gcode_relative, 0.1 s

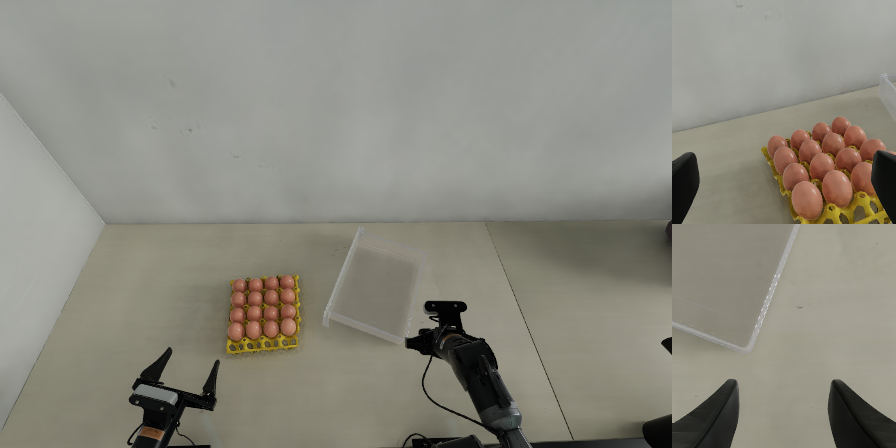R 227 -287 207, 50 -6 -87, -5 -100 4, 49. L 182 254 215, 97 -21 -12, -22 -97 -13, 98. Camera -49 -26 968, 63 -4 -78, -3 -100 3

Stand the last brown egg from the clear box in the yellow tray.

T1 G91 G1 X-0.6 Y-2.5 Z0.0 A0.3 B-0.4 C0.1 S48.3
T2 G91 G1 X0.0 Y0.0 Z0.0 A0.0 B0.0 C0.0 S98.8
